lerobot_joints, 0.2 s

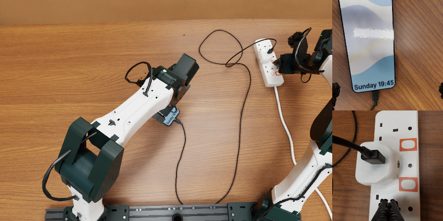R joints -23 128 96 -30 -28 -20, 513 -391 69, 56 25 -79, 13 -97 -22, 0. L joints -37 116 90 -54 -10 -87, 359 26 92, 25 4 -97, 76 -63 17, 98. Camera 66 33 789, 35 0 -94, -2 -100 0
{"right_j1.pos": -23.1, "right_j2.pos": 128.4, "right_j3.pos": 95.5, "right_j4.pos": -29.6, "right_j5.pos": -28.1, "right_j6.pos": -19.7, "right_grip.pos": 0, "left_j1.pos": -36.6, "left_j2.pos": 115.7, "left_j3.pos": 89.6, "left_j4.pos": -53.9, "left_j5.pos": -10.4, "left_j6.pos": -86.9, "left_grip.pos": 100}

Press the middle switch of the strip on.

{"right_j1.pos": -22.6, "right_j2.pos": 129.6, "right_j3.pos": 96.6, "right_j4.pos": -29.3, "right_j5.pos": -27.3, "right_j6.pos": -19.3, "right_grip.pos": 0, "left_j1.pos": -36.6, "left_j2.pos": 115.7, "left_j3.pos": 89.6, "left_j4.pos": -53.9, "left_j5.pos": -10.4, "left_j6.pos": -86.9, "left_grip.pos": 100}
